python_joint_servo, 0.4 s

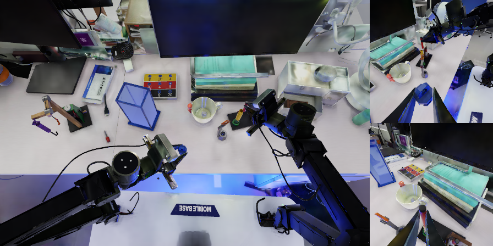R joints 6 71 42 5 -35 -17, 357 -169 189, 68 64 -36, 70 -71 4, 9. L joints -54 47 40 -12 -2 2, 176 47 247, 53 -78 -34, -83 -56 1, 25. Camera 7 5 866, 38 5 -92, 5 -100 -4
right.servo_j([0.106, 1.237, 0.737, 0.086, -0.611, -0.301])
right.gripper.move(0.009)
left.servo_j([-0.939, 0.820, 0.693, -0.201, -0.034, 0.027])
left.gripper.move(0.025)

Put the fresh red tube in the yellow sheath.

right.servo_j([0.105, 1.269, 0.681, 0.239, -0.631, -0.224])
right.gripper.move(0.000)
left.gripper.move(0.000)
